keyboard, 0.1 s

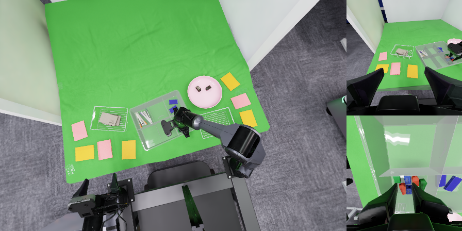R 42 837 137, 2 100 -1, -39 2 92, 34. L -283 632 -107, -18 52 84, 98 3 19, 100. Camera 884, 0 97 22, 100 0 0

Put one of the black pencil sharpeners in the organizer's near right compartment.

-
